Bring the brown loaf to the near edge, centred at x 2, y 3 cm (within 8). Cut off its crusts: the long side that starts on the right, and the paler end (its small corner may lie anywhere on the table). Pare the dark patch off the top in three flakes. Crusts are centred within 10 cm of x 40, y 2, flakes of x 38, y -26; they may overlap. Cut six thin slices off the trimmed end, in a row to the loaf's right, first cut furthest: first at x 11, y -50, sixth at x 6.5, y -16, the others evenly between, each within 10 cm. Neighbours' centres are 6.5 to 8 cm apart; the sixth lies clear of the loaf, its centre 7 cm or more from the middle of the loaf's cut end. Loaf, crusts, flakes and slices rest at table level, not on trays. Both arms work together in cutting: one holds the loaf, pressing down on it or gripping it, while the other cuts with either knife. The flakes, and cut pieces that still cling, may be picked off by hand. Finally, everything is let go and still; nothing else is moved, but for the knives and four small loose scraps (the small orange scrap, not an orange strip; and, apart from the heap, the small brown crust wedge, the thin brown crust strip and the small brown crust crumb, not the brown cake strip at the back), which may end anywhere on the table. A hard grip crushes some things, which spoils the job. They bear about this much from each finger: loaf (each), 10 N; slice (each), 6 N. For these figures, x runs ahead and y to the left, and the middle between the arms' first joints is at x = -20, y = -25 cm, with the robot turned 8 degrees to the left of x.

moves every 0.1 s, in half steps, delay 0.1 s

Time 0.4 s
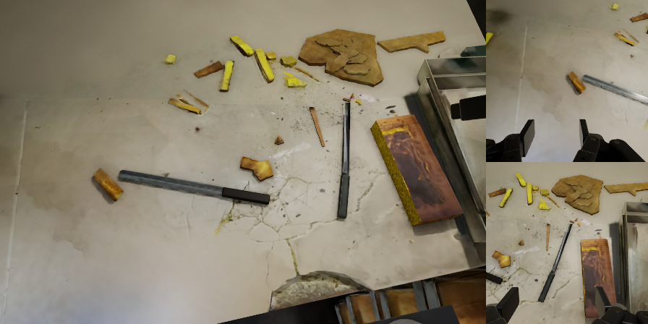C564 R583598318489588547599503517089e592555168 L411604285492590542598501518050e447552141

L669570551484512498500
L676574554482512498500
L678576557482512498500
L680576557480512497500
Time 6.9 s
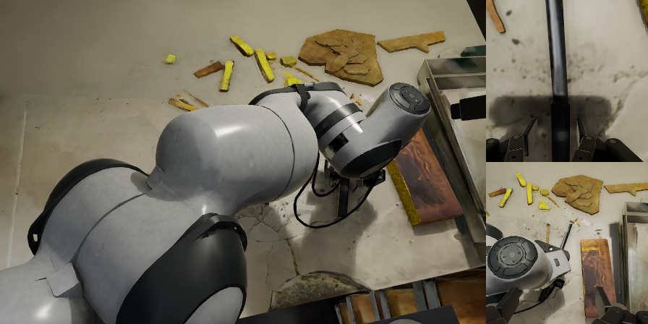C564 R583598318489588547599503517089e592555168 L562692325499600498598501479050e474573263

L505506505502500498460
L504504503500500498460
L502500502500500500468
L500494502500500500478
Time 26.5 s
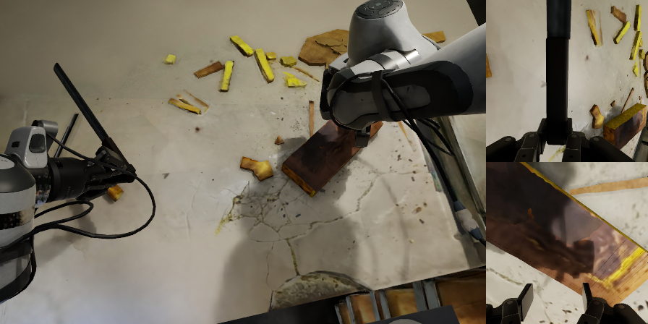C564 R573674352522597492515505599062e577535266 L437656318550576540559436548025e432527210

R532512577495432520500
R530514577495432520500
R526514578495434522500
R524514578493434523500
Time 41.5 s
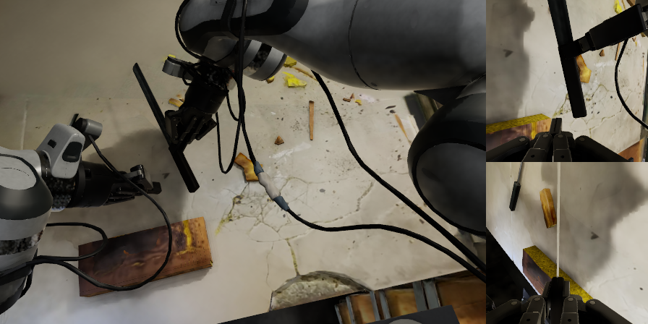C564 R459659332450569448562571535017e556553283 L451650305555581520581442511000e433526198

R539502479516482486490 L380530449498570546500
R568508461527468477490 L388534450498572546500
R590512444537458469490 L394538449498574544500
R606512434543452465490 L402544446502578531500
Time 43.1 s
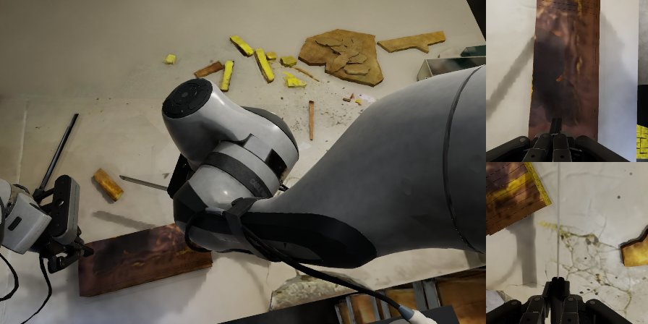C564 R499668299520598493513504599017e564531247 L417673278528595486525478406000e429527208

R526512431510426499490 L478556485491508505500
R505514434510440501490 L482556485491506505500
R486514440507456505490 L484554488492504503500
R466514453507472509490 L487552490494504503500
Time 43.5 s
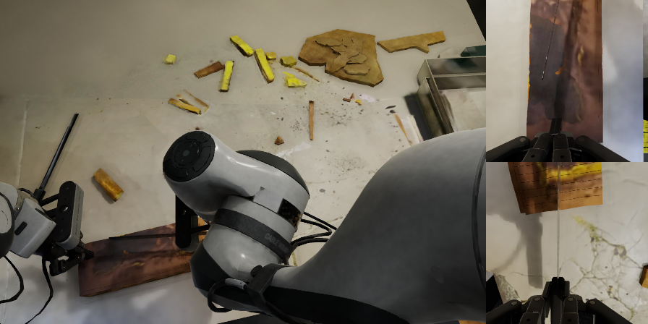C564 R499671289519598499487503599017e566529243 L415677278527595485523478405000e429527212

R452516467505482511490 L491552493494502501500
R455514478503488510490 L493544493494502501500
R460518482501492508490 L495536493494502501500
R474516486501494504490 L495528493
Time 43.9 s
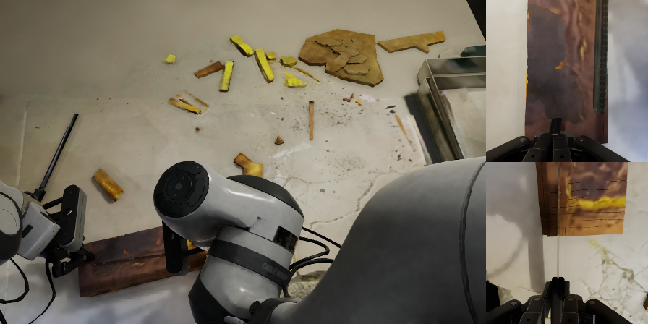C564 R493673283513599502479501598017e565529241 L414681277526595484523478405000e428528215

R483514490 L495526493
R489510492 L495526493
R492506497 L495524493
R492504497 L495524493
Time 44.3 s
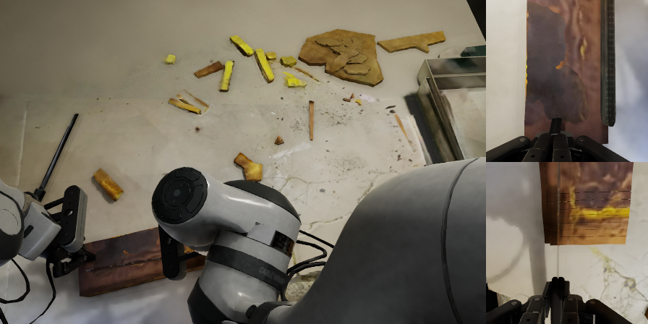C564 R491674282512599502478500598017e564530242 L414681277525595484522478405000e428528216

R492504497 L495522493
R494504497 L495520493
R496504499 L495520493
R498502502 L497520494
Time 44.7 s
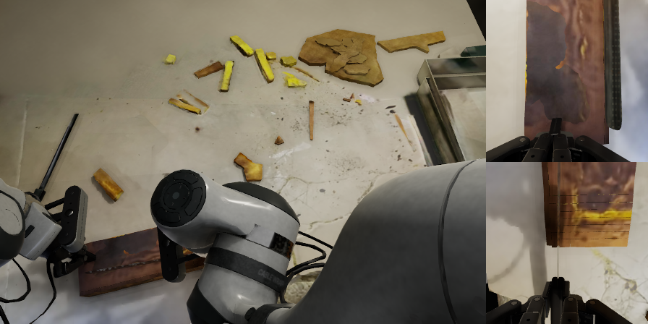C564 R490675281511599502477500597017e564530242 L414682277525595484522478405000e428528217

R497500506 L497520494
R499500506 L497520494
R499500506 L497520494
R501500504 L497520494
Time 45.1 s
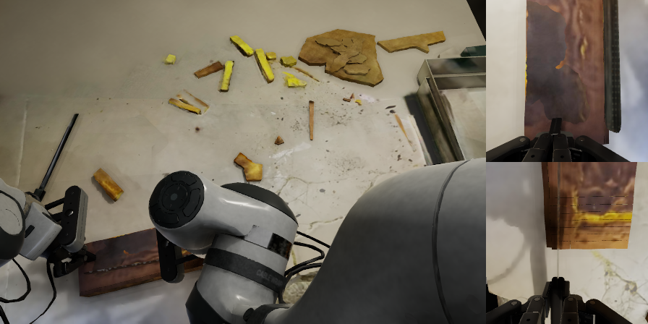C564 R490675281511599502477500597017e563530242 L414682277525595484522478405000e428528217

L497520494
L497520494
L497520494
R497506494 L497520494
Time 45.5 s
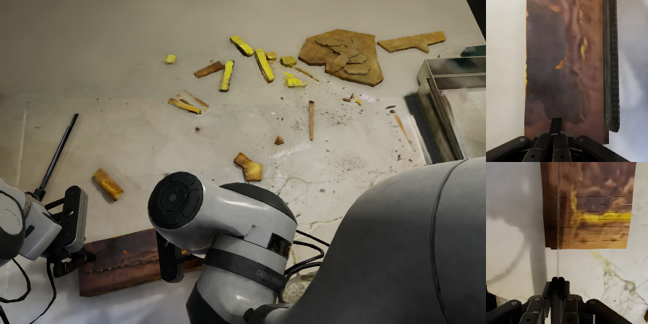C564 R490675282512599503477500597017e563530243 L414682277525595484522478405000e428528217

R494512487500496500490 L497520494
R489518480 L497520494
R483522476500494500490 L497520494
R483524476 L497520494
R485522480500494500490 L497520494
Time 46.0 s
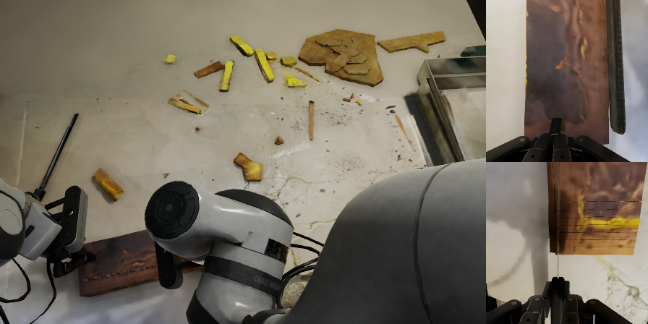C564 R488678279512599504475499597017e561531243 L414682277525595484522478405000e428528217

R488514486 L497520494
R493508493 L497520494
R494502497 L497520494
L497520494
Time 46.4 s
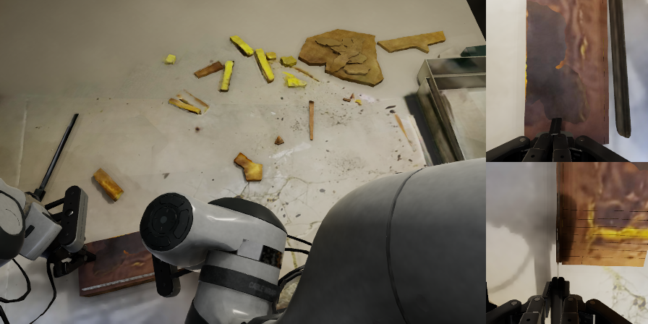C564 R487680277512599504473500596017e559532244 L414682277525595484522478405000e428528217

L497520494
L497520494
L497520494
L497520494
L497520494
R502504498 L497520494
R502508498 L497520494
R502512498 L497520494
R502514498 L497520494
R502516498 L497520494
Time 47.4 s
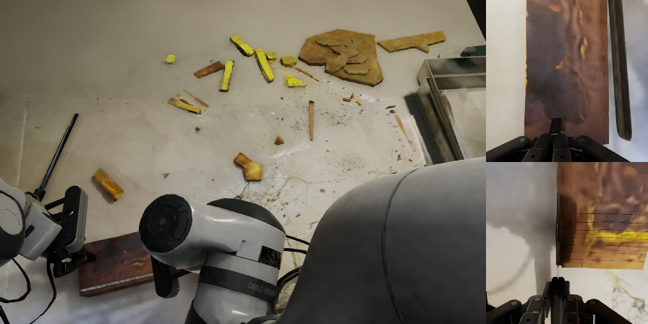C564 R487680277512599504473499596017e559532245 L414682277525595484522478405000e428528217

R502518498 L497520494
R502520498 L495520493
R500500500 L495520493
L495520493
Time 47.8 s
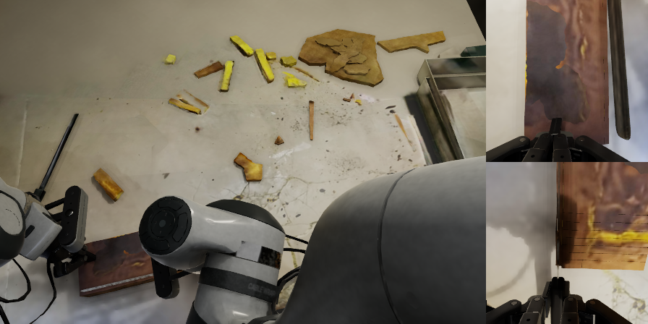C564 R487680277512599505472499596017e559532245 L414682277525595484522478405000e428528217

L495520493
L495520493
R497504504 L495520493
R497508510 L495520493
R494512513 L495520493
R494516517 L495520493
R493520519 L495520493
R493524521 L495520493
R493526519 L495520493
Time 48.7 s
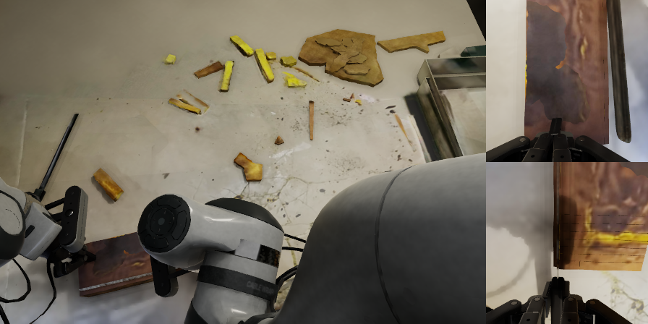C564 R486680278512599504473499596017e558532245 L414682277525595484522478405000e428528217

R493526519 L495520493
R494528515 L495520493
R494530513 L495520493
R499524508 L495520493
